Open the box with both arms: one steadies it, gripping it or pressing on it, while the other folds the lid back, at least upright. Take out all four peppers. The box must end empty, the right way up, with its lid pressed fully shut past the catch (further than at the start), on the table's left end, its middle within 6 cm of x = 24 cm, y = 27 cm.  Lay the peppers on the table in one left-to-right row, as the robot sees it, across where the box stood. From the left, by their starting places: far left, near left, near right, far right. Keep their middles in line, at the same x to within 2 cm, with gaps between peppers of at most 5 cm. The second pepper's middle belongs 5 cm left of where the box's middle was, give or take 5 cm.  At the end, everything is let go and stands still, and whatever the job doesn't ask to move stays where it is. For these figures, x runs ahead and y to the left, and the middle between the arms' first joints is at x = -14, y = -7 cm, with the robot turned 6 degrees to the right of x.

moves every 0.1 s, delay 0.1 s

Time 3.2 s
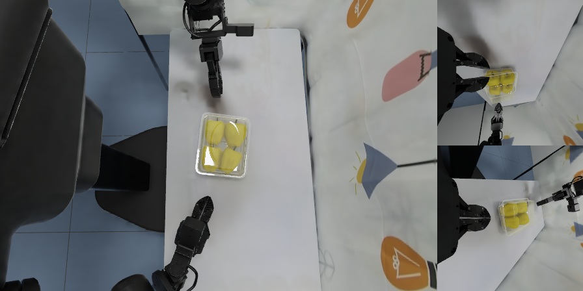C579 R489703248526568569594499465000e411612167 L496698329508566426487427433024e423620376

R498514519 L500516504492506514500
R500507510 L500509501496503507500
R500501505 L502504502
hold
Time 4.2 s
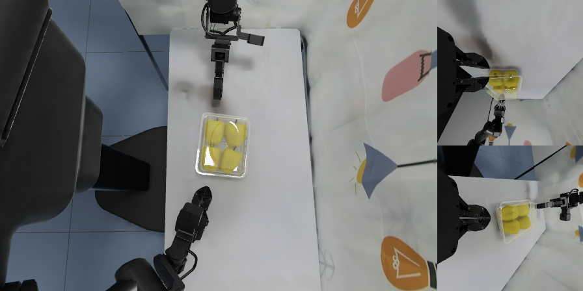C579 R488708255526567569594499466000e411617172 L496703329493558419495418442024e442617379

R491502522
R493501521
R498500517
R501500512 L496503494
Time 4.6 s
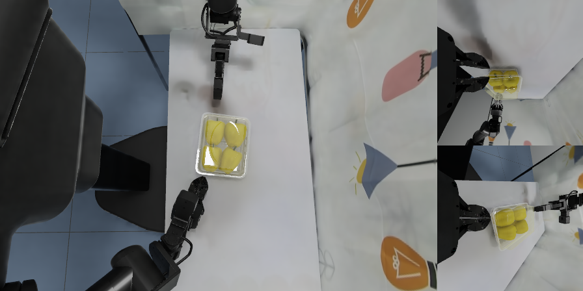C579 R485709263526567569594500465000e410619175 L496703329493558419495418442024e441617379

R501500510 L493507487
R503492505503500499500 L489511477
R504483503505500499500 L489512472e494508492
R505480499505500498500 L491512474e497506492
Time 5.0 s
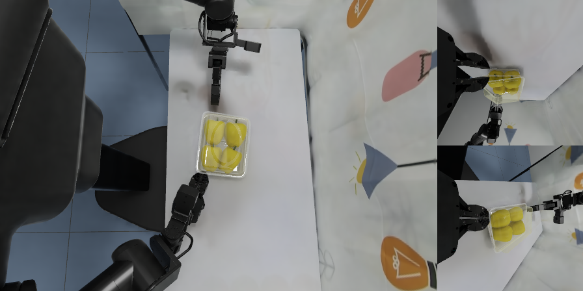C579 R486706266526565571594500465000e410620177 L493706324493558419496419442024e440619377

R505479499505500498500 L494512479
R503488498503500499500 L496509483
R501496498 L497508488
R500501498 L499505495499500500476
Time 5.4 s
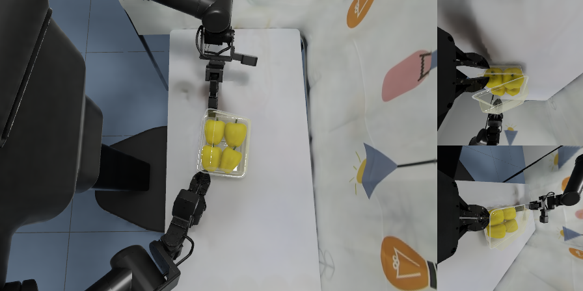C579 R487700267528560575594500465000e409618175 L491710316493558419495418443024e439622374

L499502498499500500476
L500500500500500500484
L500501500501500500493
L500501500501500500493
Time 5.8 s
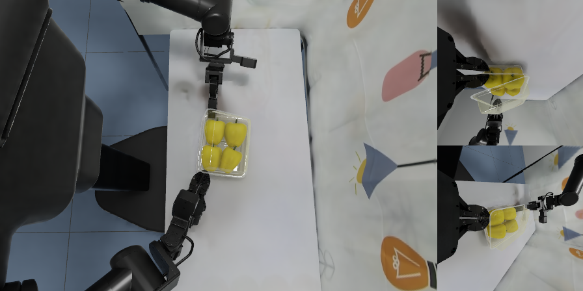C579 R487700266528560575594500465000e409618175 L491711315493557418495418444008e439622373

L500501501501501500493
hold
hold
hold
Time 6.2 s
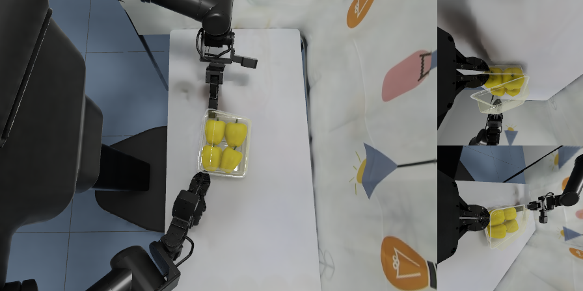C579 R487700266528560575594500465000e409618175 L491711315493557418495418443008e439622373

hold
R504491501502500499500 L499500500503500500493
R508483501504500498500 L499501501507500499493
R518472501506500497500 L499501501515500498493
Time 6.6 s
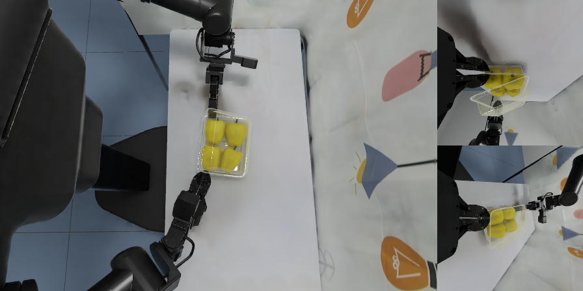C579 R488698266528559576594500465000e410618174 L491711315493560420495420441008e438623372

R524466501508500496500 L499501501521500498493
R533464500508501496500 L499500502524500497493
R536469499507501497500 L499501502525499497492e485516472
R541475499503500498500 L499501503526499497492e491511478
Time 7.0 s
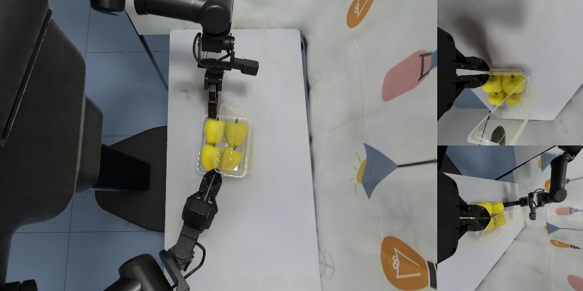C579 R498685267530549582594501465000e413618173 L491712316494581441493441420009e433627366

R544479498 L499501504527500497492
R541483498 L499500504529500497492
R536489498 L499500505530500497492e495512471
R524496498 L499500504525500498492
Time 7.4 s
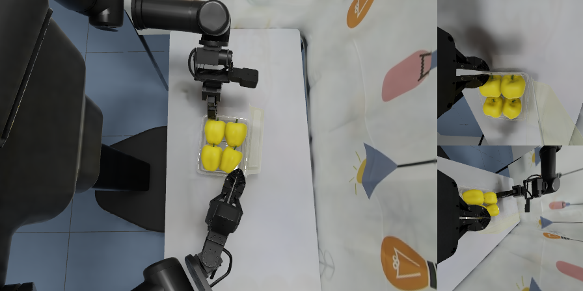C579 R513678266530547583594500465000e421622174 L491712316497595468492468406009e431631359

R516497499 L498499504519500498492e498504490
R502502503498502505500 L498499500508499499492e500497509
R493504506496504510500 L498500500
R482506514493506518500
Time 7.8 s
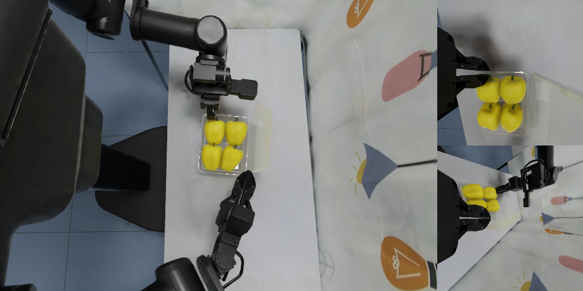C579 R518679265530551580593504463000e426624176 L491712317499599488492488401009e431632356

R476509518489508525500 Le505494515
R477507521488508528540 Le506492519
R482506520488508529540
R489506519488508529540
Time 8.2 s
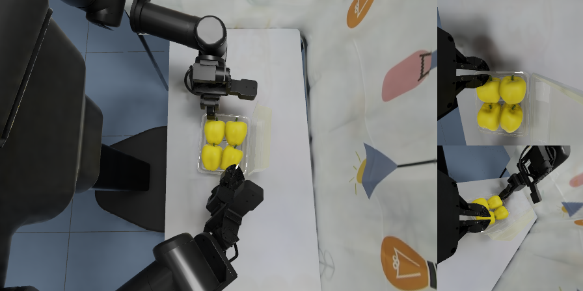C579 R508685269516573567581529449016e432628183 L491712317499599488492488401009e432630360

R494504517491508527540 Le506494513
R499503513493505515540 Le507492516
R500511504487508516539e561485497
R502516505482511520525e564486513
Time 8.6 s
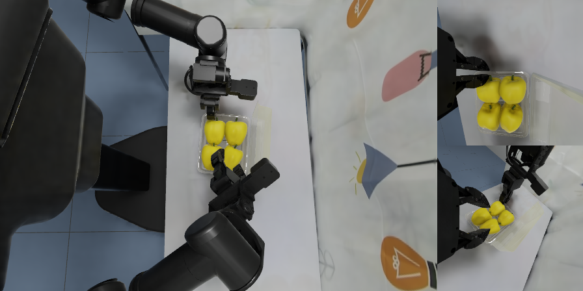C579 R505688276500581558568543440068e449632194 L491712317499599488492488401009e433628364

R505522508476513507513e543495526
R509526511470513494505e522503535 Le505495508
R509524513470511488500e510505533 Le506495510
R505523512473509486500e504505530
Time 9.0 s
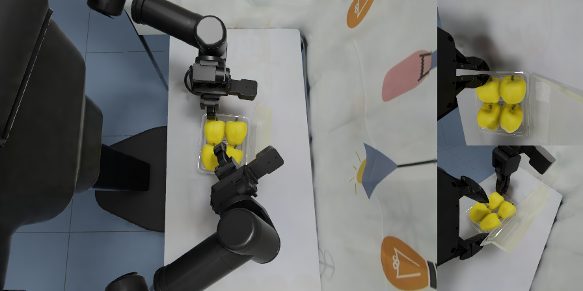C579 R508695278505592540559530425087e459631198 L491712317499599488492488401009e434627366

R499515509483505491500e501504519
R491505510496499498500
hold
hold
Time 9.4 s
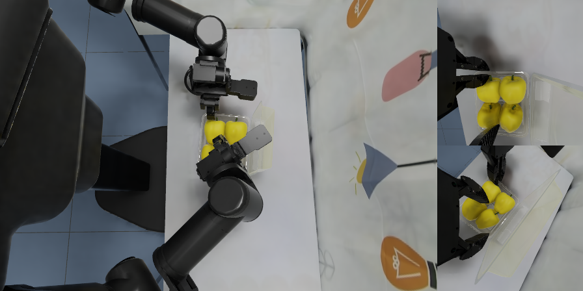C579 R509699280517596522556509418087e459632204 L491712317499599488492488401009e435627367

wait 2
R500510503500500500492
R500521505499500500492
R498527504499500501494
R498527504e512495494
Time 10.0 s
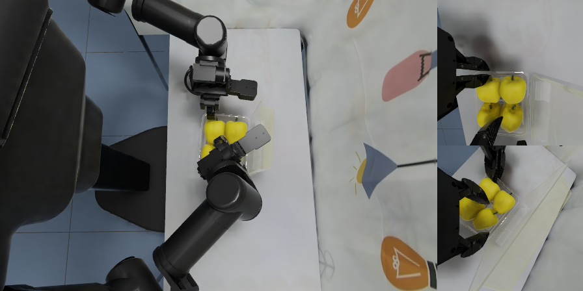C579 R509705281517596521556508418081e460632204 L491712317499599488492488401009e435627367

R499521502e512494493
R500517497
R499508499499499500461
R499503499500499500461
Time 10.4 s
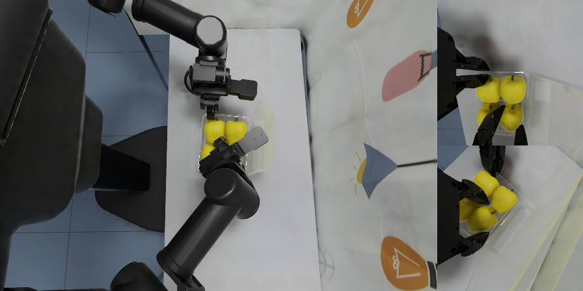C579 R509712282517596521556509418076e463630203 L491712317499599488492488401009e435627367

R500500500500500500469
R499501499499500500473
R499494500499500500473
R499487500500500500473e505497496
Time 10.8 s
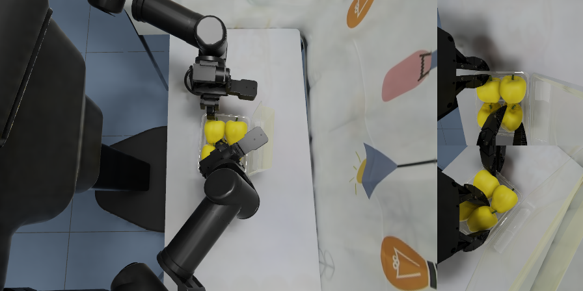C579 R509712282517596521556508418069e463630203 L491712317499599488492488401009e435627367

R500473502e505497494
R502464499
R502464495501498500490
R502469489501497500490
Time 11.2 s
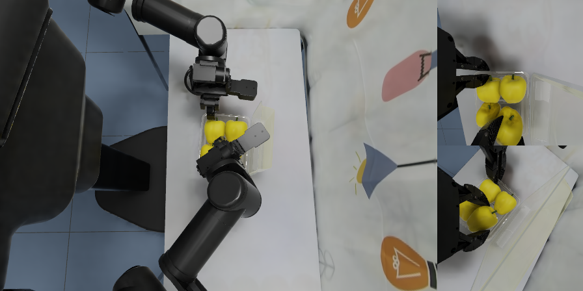C579 R508701282516596521557508418069e465629200 L491712317499599488492488401009e435627367

R502481469500488499490
R502490457500479499490e524471452
R504498443498476498490e527461442
R503500441498474498490
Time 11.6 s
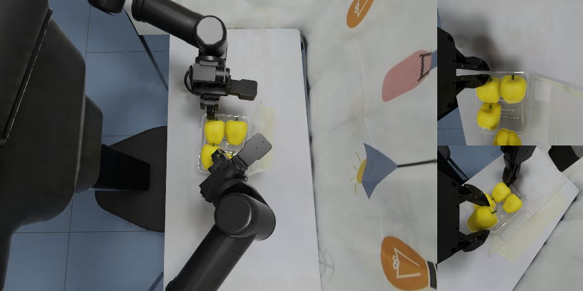C579 R508695270510596526572511432069e470622188 L491712317499599488492488401009e435627367

R499506445498474499490
R499511449499475499490
R498519463499481499490
R497524473498488500490
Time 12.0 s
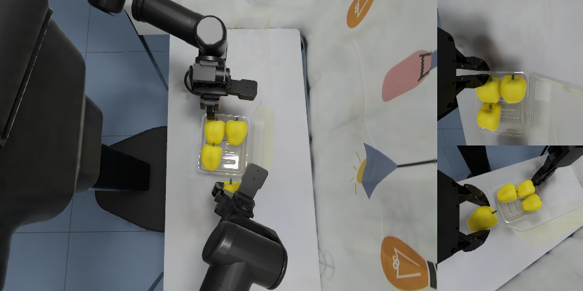C579 R509699250503596528591509460069e476607171 L491712317499599488492488401009e435627367

R496523488499492501490
R499520490499495500490
R499511496
R498504499
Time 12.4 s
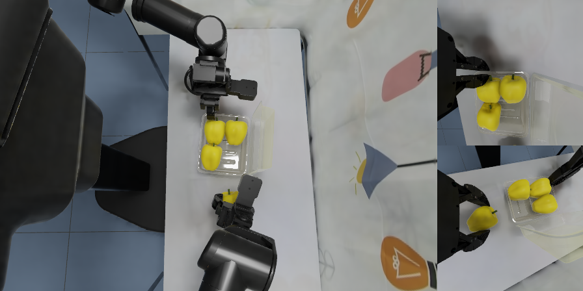C579 R508707245500596527595508469069e477603168 L491712317499599488492488401009e435627367

hold
hold
R501503500
R502507500500502500490
R501511500500503500490
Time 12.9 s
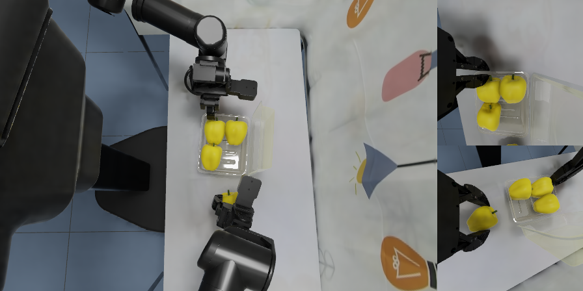C579 R508708244500596526595508469069e476603168 L491712317499599488492488401009e435627367

R500513502500504500490
R501511501500503500490
R500508502501502501490
R501503502501501500518
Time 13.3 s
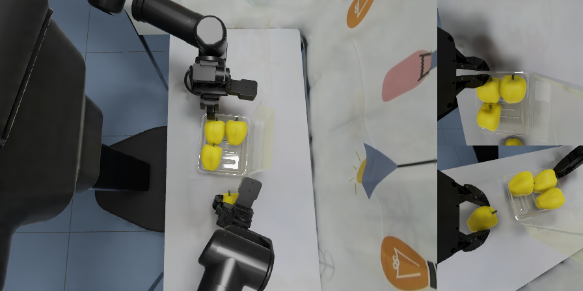C579 R509712244501597526593508465069e476605169 L491712317499599488492488401009e435627367

R500501502500501500518
R500499502500500500516
R499499502500500500507
R500492501
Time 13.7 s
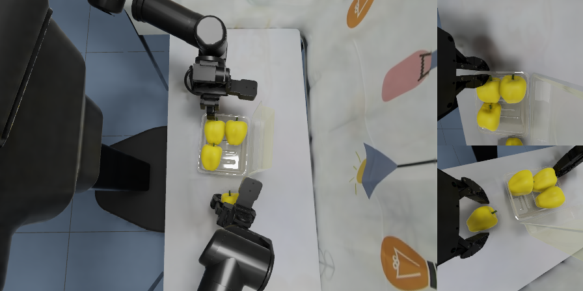C579 R509713244502596526593508464085e475606169 L491712317499599488492488401009e435627367

R500485501
R501472501
R502462501
R498466515501497501500
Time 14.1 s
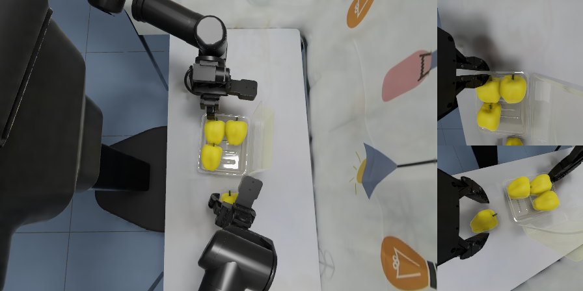C579 R508705244501597526593509464086e476604169 L491712317499599488492488401009e435627367

R493475527502495503500
R484488543503493506500
R481496551503492507500
R478500555503491508500
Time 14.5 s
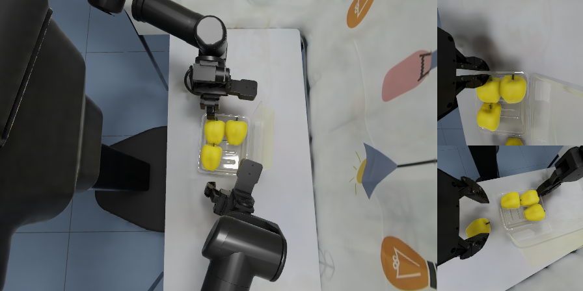C579 R503697256493596528594515471086e481605174 L491712317499599488492488401009e435627367

R477501554503491508500
R482501542502493507500
R486501531501495505500
R494501514500498502500
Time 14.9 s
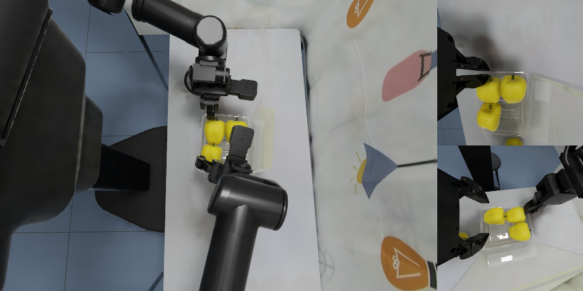C579 R495697275480593531595526482086e487609188 L491712317499599488492488401009e435627367

R496500505
hold
hold
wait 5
R498507502500500500495
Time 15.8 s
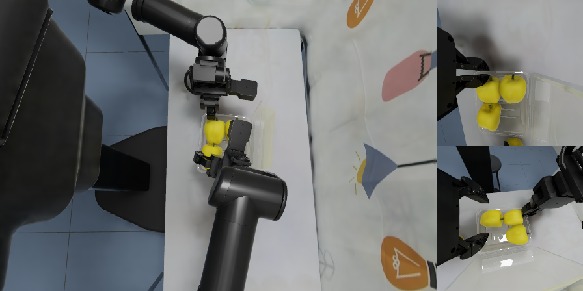C579 R494698278479593530595527483086e488610191 L491712317499599488492488401009e435627367

R496515504499501500495
R492522507
R490524509
R491522507
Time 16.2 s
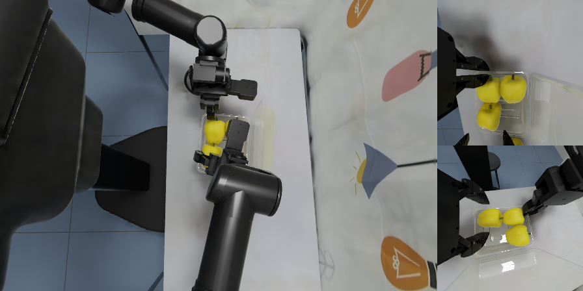C579 R493703279480593530595527482082e487612193 L491712317499599488492488401009e435627367

R493519506
R495514505
R496510504
R497506503500500501460
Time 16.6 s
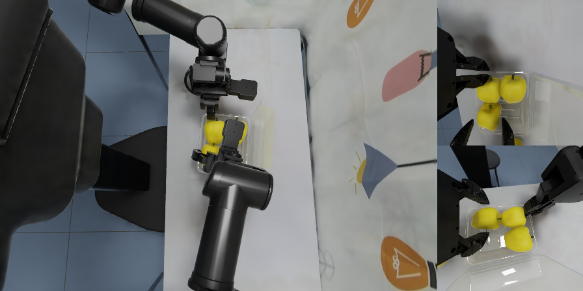C579 R490710281479593529595527482081e485615196 L491712317499599488492488401009e435627367

R499503502500500501460
R499501501500500500460
R500500501500500500471
R499491500500500500471
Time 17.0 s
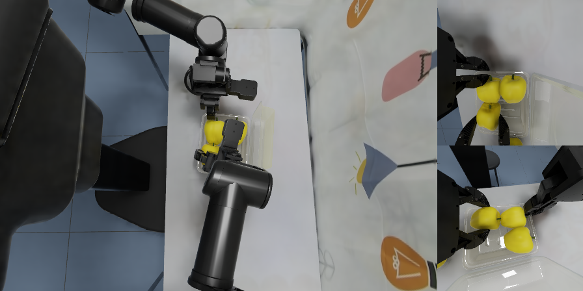C579 R490711282479593529594527482063e485615197 L491712317499599488492488401009e435627367

R499483499500500500471
R499465499
R499452497e508488488
R501456500e509487490
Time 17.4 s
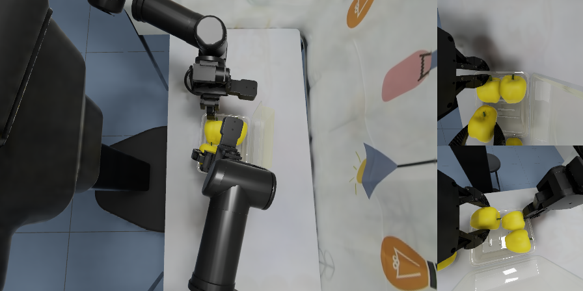C579 R488702281478593529594528481063e486614195 L491712317499599488492488401009e435627367

R505467498
R503483498
R503494500
hold
